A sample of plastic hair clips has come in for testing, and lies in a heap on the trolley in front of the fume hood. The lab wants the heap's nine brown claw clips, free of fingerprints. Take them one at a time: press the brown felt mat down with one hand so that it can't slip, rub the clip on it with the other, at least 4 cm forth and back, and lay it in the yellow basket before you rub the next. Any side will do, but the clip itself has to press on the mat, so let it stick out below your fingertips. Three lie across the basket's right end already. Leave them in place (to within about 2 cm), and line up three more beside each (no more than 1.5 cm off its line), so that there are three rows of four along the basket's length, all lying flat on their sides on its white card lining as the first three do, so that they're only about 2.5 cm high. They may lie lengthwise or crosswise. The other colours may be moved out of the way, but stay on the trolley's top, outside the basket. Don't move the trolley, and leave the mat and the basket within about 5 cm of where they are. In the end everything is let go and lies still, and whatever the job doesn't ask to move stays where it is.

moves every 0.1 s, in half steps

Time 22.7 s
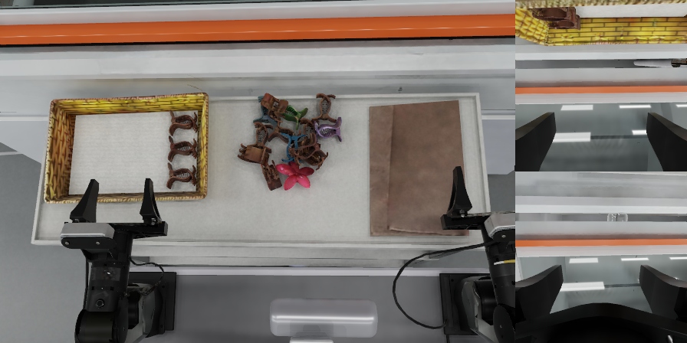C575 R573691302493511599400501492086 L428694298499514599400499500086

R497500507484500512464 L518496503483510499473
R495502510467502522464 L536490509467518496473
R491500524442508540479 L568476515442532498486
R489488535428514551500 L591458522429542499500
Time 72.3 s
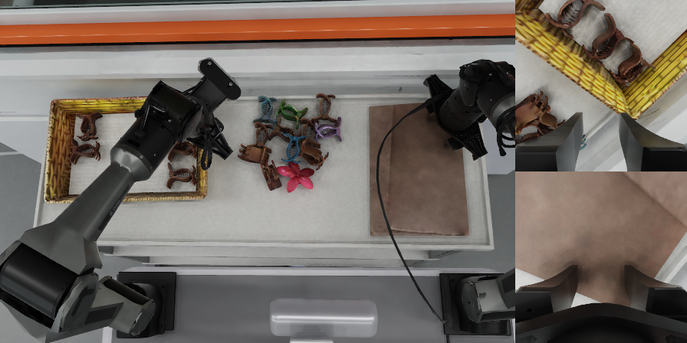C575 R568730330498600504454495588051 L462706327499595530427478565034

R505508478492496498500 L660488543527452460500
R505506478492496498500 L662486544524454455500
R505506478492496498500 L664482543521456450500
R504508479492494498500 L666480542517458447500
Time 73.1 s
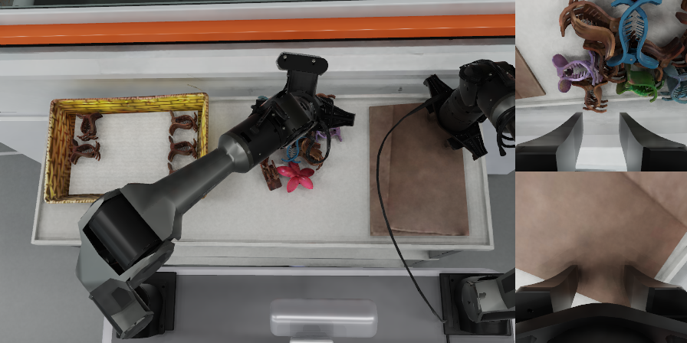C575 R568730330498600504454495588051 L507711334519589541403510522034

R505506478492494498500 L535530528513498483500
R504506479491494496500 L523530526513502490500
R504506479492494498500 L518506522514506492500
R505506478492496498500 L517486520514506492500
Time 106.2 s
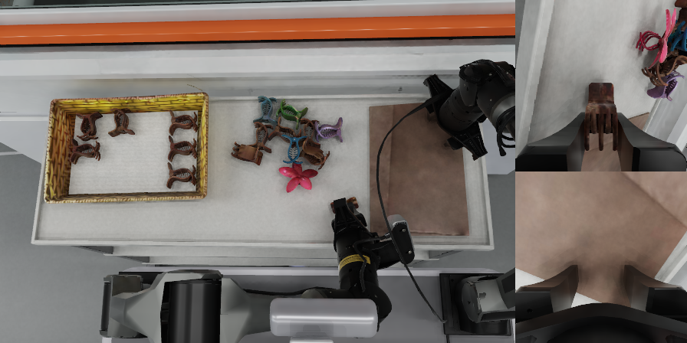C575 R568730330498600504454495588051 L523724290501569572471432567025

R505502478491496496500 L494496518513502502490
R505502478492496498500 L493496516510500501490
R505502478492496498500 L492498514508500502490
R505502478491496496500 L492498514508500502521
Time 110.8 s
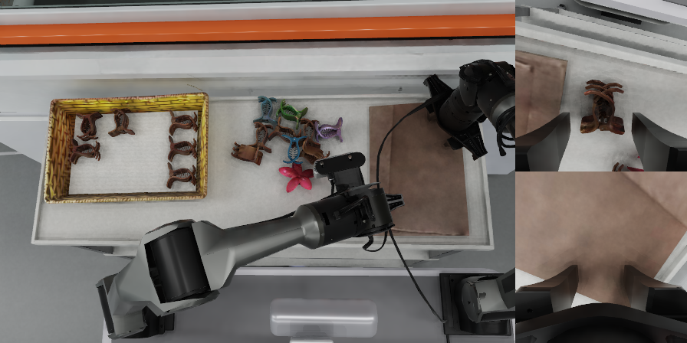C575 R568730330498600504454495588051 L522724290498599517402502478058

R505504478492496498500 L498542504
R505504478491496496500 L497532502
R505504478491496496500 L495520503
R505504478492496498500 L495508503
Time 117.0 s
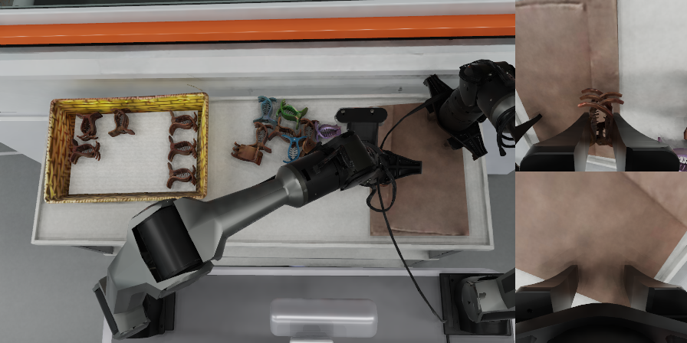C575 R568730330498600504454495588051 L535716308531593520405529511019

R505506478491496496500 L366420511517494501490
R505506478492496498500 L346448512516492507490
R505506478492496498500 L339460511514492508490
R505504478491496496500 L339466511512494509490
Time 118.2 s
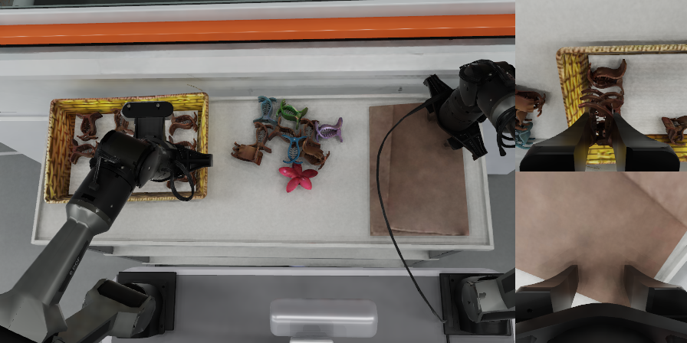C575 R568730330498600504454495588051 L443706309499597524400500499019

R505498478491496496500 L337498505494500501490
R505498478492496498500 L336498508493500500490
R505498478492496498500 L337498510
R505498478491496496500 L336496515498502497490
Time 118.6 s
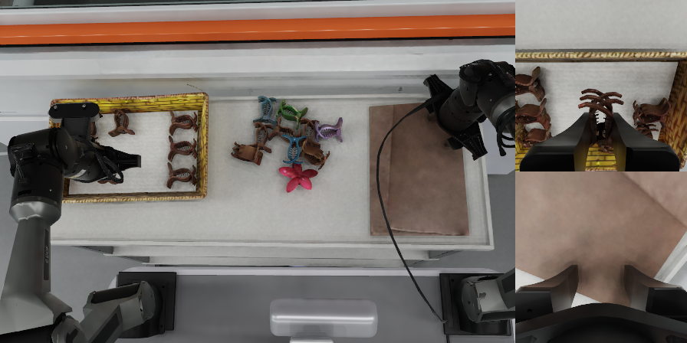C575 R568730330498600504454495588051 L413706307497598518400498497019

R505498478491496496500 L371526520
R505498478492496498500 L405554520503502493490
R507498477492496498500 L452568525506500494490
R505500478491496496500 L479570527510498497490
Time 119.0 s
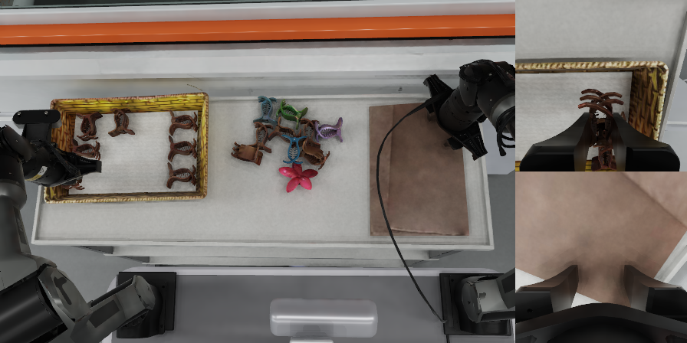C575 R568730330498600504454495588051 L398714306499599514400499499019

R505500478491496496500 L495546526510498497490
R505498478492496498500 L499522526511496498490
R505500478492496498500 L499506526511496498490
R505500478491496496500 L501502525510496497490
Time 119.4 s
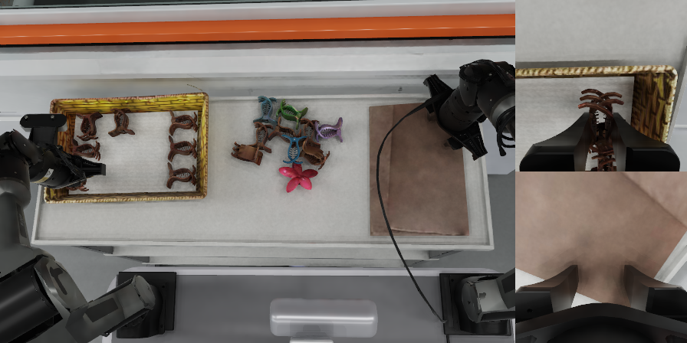C575 R568730330498600504454495588051 L397718306499599514400499500019

R505500478491496496500 L500502523510496497490
R505500478492496498500 L502500522510496497490
R505500478492496498500 L500498519508496498490
R505500478491496496500 L500498512506498499490
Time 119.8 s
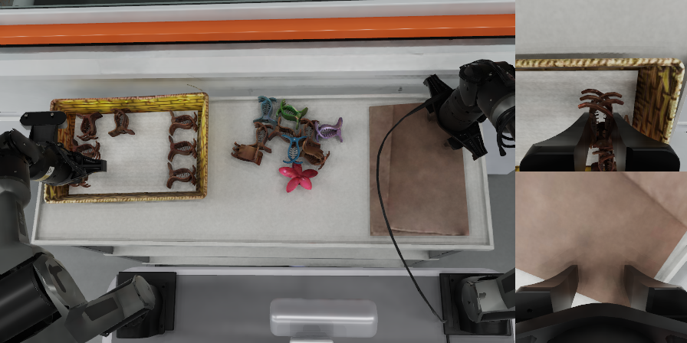C575 R568730330498600504454495588051 L398718309500599517400500498019

R505500478491496496500 L500498507
R505500478492496498500 L499498505
R505500478492496498500
R505500478491496496500
R505500478491496496500
R505502478492496498500 L497518499501498502490
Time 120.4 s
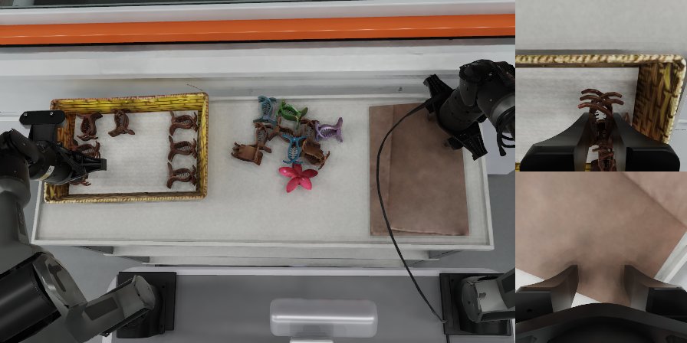C575 R568730330498600504454495588051 L398718309500598518400501498019

R505502478492496498500 L497534499502494503490
R505502478491496496500 L501548497
R505502478491496496500 L502552496
R505502478492496498500 L501534497
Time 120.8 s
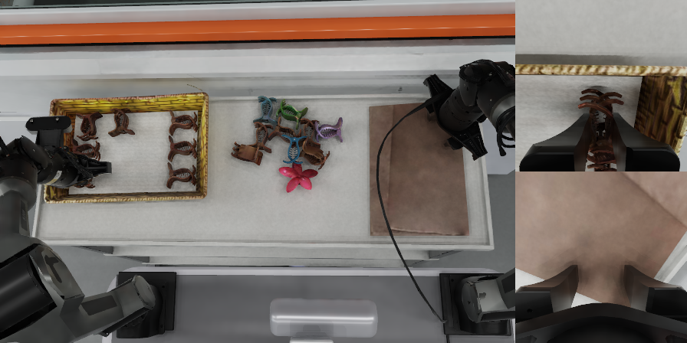C575 R568730330498600504454495588051 L397725309498598519400499496019

R505502478492496498500 L501518497
R505502478491496496500 L503506498
R505502478491496496500 L505504497
R505502478492496498500 L504504495
R505502478492496498500 L504504495
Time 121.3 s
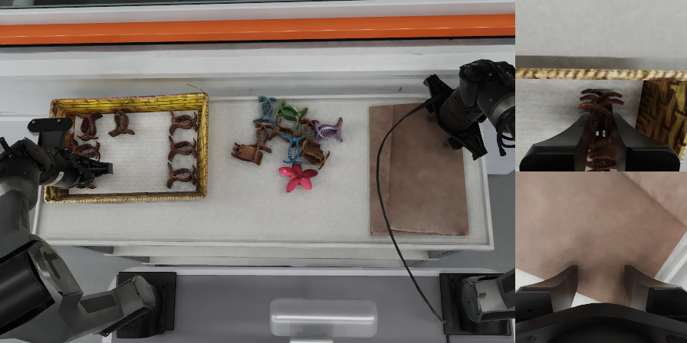C575 R568730330498600504454495588051 L397726309498598519400499496019

R505504478491496496500 L502502496
R505504478491496496500 L502502499
R505502478492496498500
R505504478492496498500
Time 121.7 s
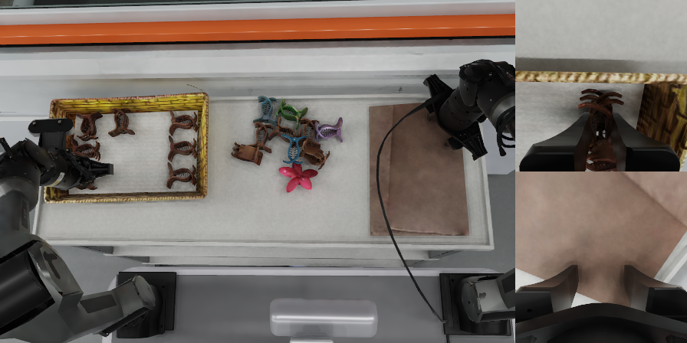C575 R568730330498600504454495588051 L397727309498598519400499495019

R505504478491496496500 L502500499500502500514
R505504478491496496500 L502500499500502500509
R505504478492496498500 L500500500500502500506
R505504478492496498500
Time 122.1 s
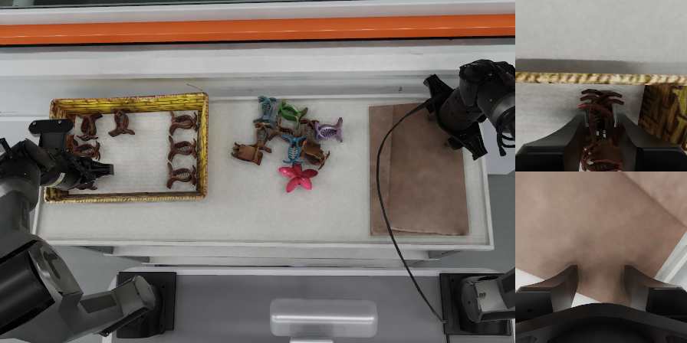C575 R568730330498600504454495588051 L397727309498598519400499495028

R505504478491496496500
R505504478491496496500
R505504478492496498500
R505504478492496498500
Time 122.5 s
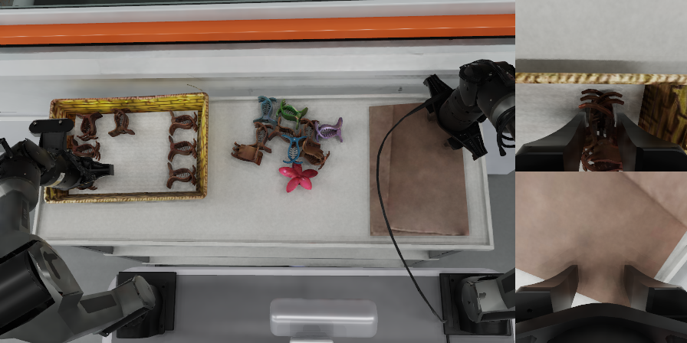C575 R568730330498600504454495588051 L397727309499598519400499496028

R505506478491496496500 L502472499
R505506478491496496500 L501444497
R505506478492496498500 L501412495
R505506478492496498500 L501392490
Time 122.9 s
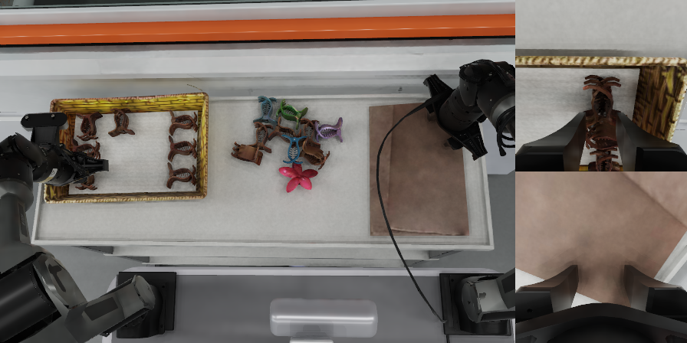C575 R568730330498600504454495588051 L398718310499598520400500496028

R505506478491496496500 L540406489500502500540
R505506478491496496500 L579426492501506502540
R505506478492496498500 L619458500503510501525
R505506478492496498500 L639480505505512501505
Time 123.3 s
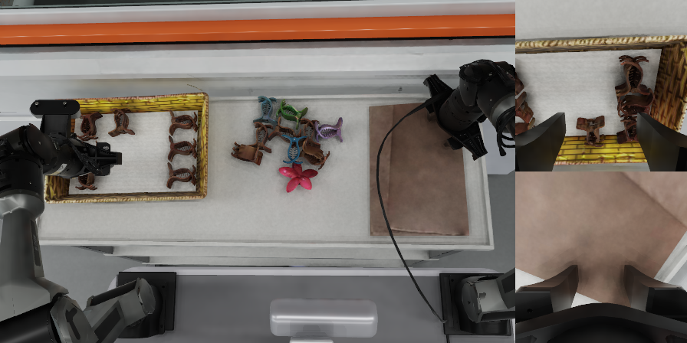C575 R568730330498600504454495588051 L412706310500597523400499503067

R505506478491496496500 L648496504506514499500
R505506478491496496500 L649500506509514499500
R505508478492496498500 L647498514511514498500
R505508478492496498500 L647496518514512496500
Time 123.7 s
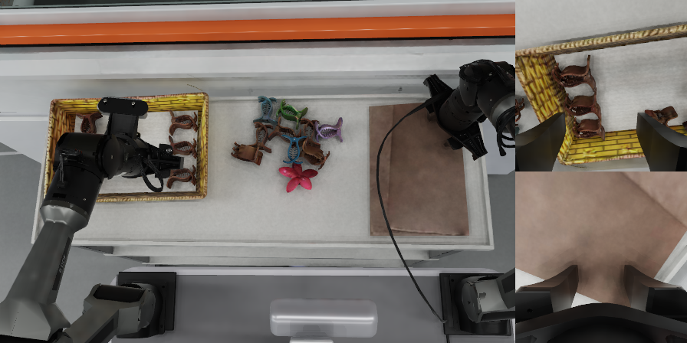C575 R568730330498600504454495588051 L439706311505596526401501513067

R505508478491496496500 L645496519513514494500
R505508478491496496500 L648496525514514492500
R505508478492496498500 L646498528513516490500
R505508478492496498500 L644498529513516487500
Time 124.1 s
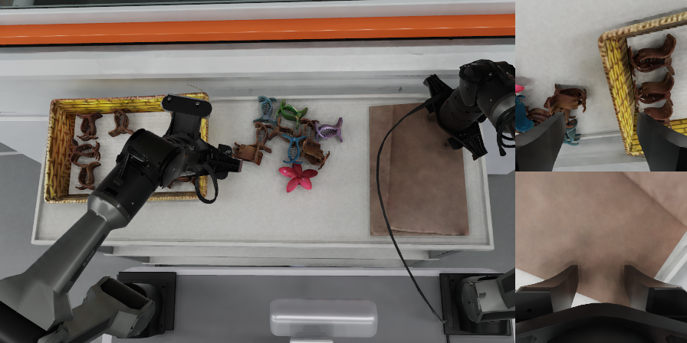C575 R568730330498600504454495588051 L464707312512595529403505523067

R505508478491496496500 L603522527511512491500
R505508478491496496500 L565544526510506494500
R505508478492496498500 L531552524508502498500
R506508480492496498500 L514554519506502499500
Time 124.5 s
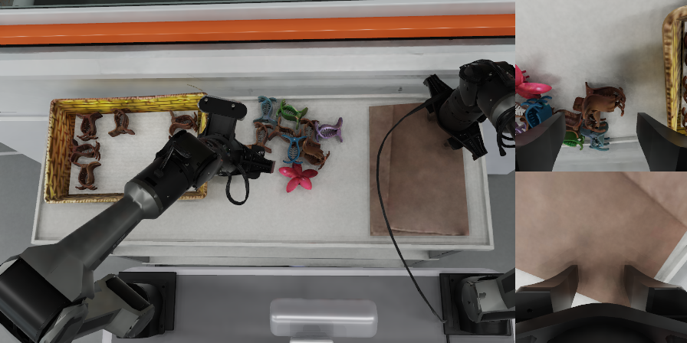C575 R568730330498600504454495588051 L475715314516594530404508526067

R505508478491496496500 L505532516507502500500
R505508478491496496500 L502512515507502500500
R505508478492496498500 L501498513507502500500
R505508478492496498500 L500494512507502500500
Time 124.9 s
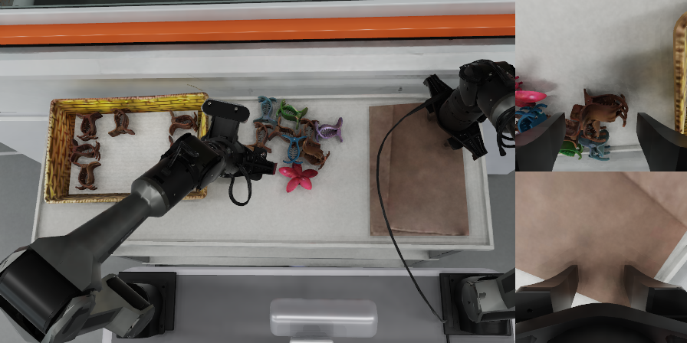C575 R568730330498600504454495588051 L475718315517594530404508527067

R505510478491496496500 L500494512507502500500
R505510478491496496500 L499494510507502500500
R505510478492496498500 L500494507
R505510478492496498500 L500496504
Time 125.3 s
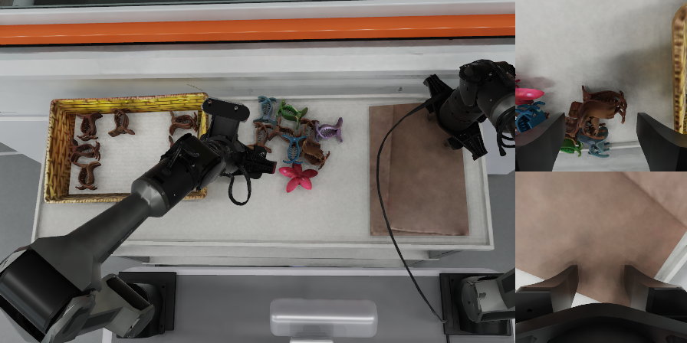C575 R568730330498600504454495588051 L475718316516593532404507527067

R505510478491496496500 L501496502
R505510478491496496500 L501496502
R505510478492496498500
R505510478492496498500
R506510480491496496500 L503508505
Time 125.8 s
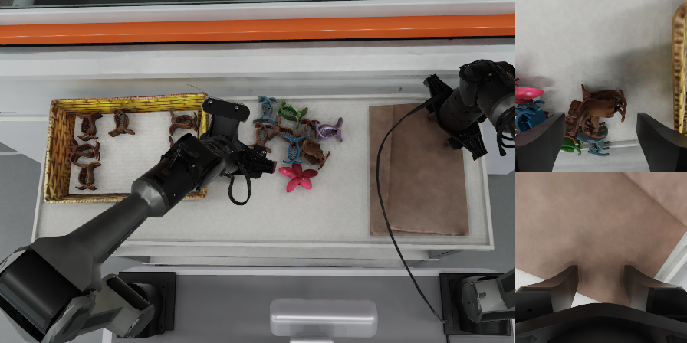C575 R568730330498600504454495588051 L475718316517593533404507528067

R505510478491496496500 L505520509
R505508478492496498500 L506530510
R505510478492496498500 L505538511
R505510478491496496500 L505538511
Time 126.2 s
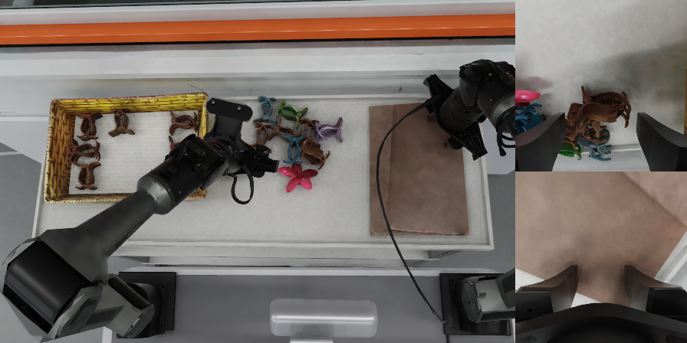C575 R568730330498600504454495588051 L476722318517593534404508528067

R505508478491496496500 L505536511
R505508478492496498500 L502526508
R506508480492496498500 L500516504
R505508478491496496500 L498508504
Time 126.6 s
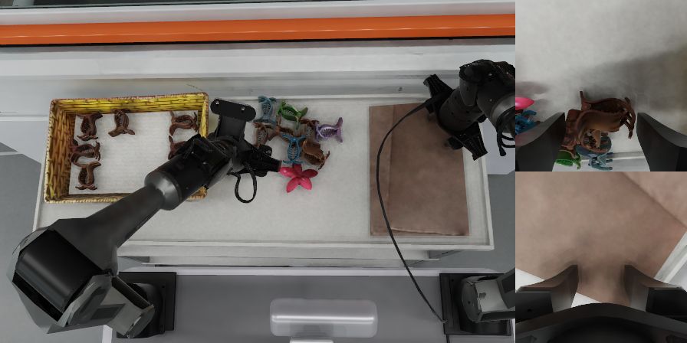C575 R568730330498600504454495588051 L477725319517593534404508528067

R505508478491496496500 L497506502
R505508478492496498500 L497506502498498501460
R505508478492496498500 L498504501498498501460
R505508478491496496500 L498502501498500501460
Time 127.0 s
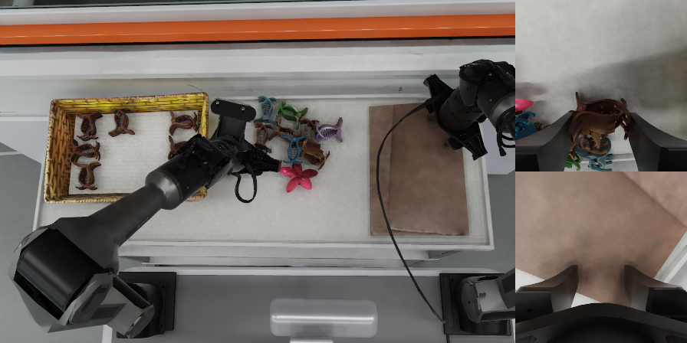C575 R568730330498600504454495588051 L477725319517593533404507528050

R505508478491496496500 L498502501498500501460
R505508478492496498500 L500502500498500501460
R505508478492496498500 L500502500498500501460
R505508478491496496500
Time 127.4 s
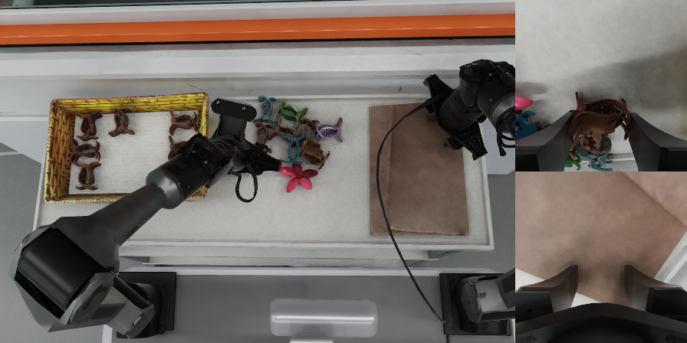C575 R568730330498600504454495588051 L477725319517593534404507528050

R505508478491496496500
R505508478492496498500
R505508478492496498500 L496502498
R505508478491496496500 L496502498
R505508478491496496500
R505508478492496498500
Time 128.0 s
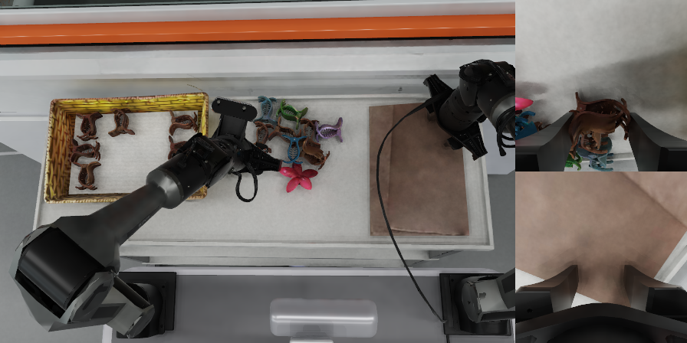C575 R568730330498600504454495588051 L477725319517593533404507529050

R505508478492496498500
R505508478491496496500
R505508478491496496500
R505506478492496498500
R505506478492496498500 L498476497
R505506478491496496500 L497450495
R505506478491496496500 L500426496
R505506478492496498500 L507406503507500496490
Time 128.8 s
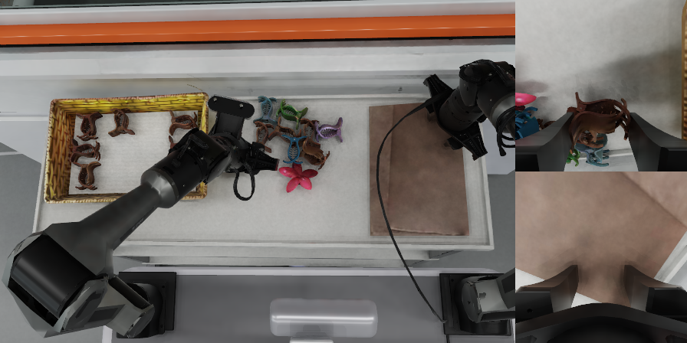C575 R568730330498600504454495588051 L475720318514594531404505528050

R505506478492496498500 L509400504509502495490
R505506478491496496500 L507400500509502495490
R505506478491496496500 L536414485493488485490
R505506478492496498500 L562428472479474473490
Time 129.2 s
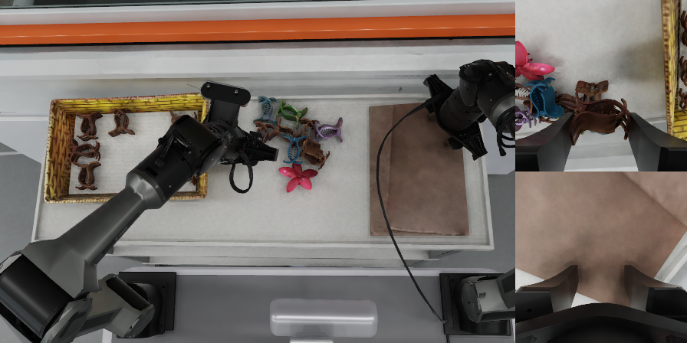C575 R568730330498600504454495588051 L477706317516594530403509524050

R505506478492496498500 L603452449456454461490
R505506478491496496500 L628474434441442456490
R505506478491496496500 L645488423427436458490
R505506478492496498500 L649488419420434460490
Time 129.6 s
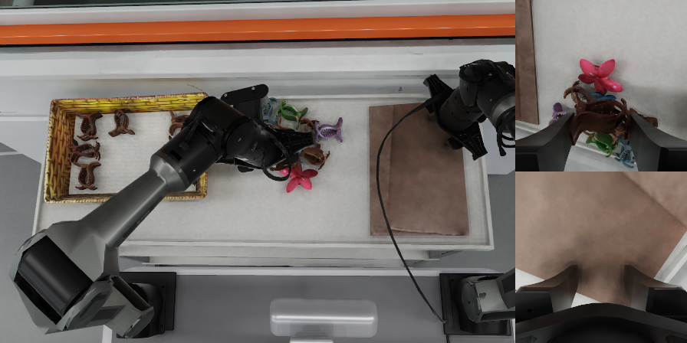C575 R568730330498600504454495588051 L493703309527596510404528492050

R505506478492496498500 L650492416413438469490
R505506478491496496500 L650498411409442473490
R505504478491496496500 L614534429427464488490
R505504478492496498500 L579566445445484498490
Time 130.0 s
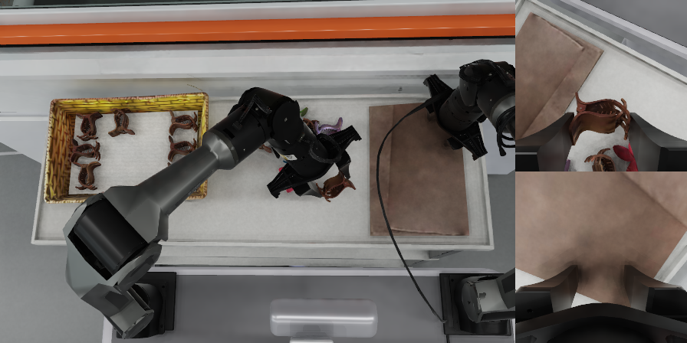C575 R568730330498600504454495588051 L516710298540589477418523447050

R507504477492496498500 L547576462464500503490
R505504478491496496500 L533572470476506503490
R505504478491496496500 L526546477486506497490
R505504478492496498500 L523526484493504492490
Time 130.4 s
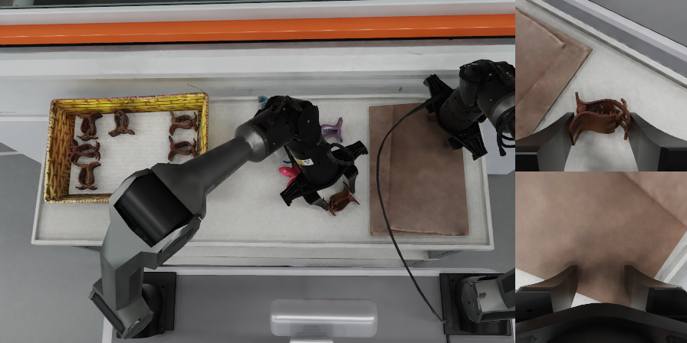C575 R568730330498600504454495588051 L519725296535587465417512446050

R505504478492496498500 L521498485495500491490
R505504478491496496500 L516498483496500493490
R505504478491496496500 L513498483495498496490
R505504478492496498500 L511498484
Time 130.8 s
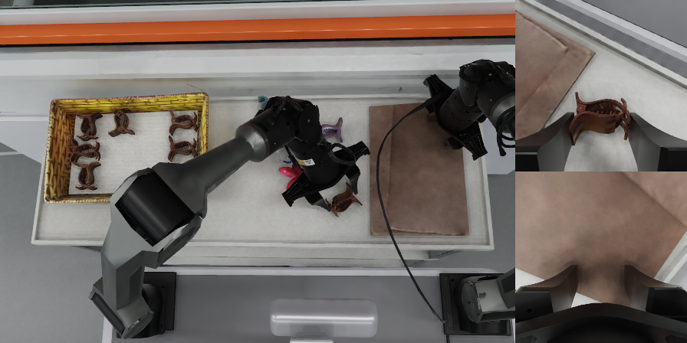C575 R568730330498600504454495588051 L520725296536586465417513447050

R505504478492496498500 L511498484495498496514
R505504478491496496500 L511498484495500496514
R505504478491496496500 L510498485496500498511
R505504478492496498500 L507484481495500496500
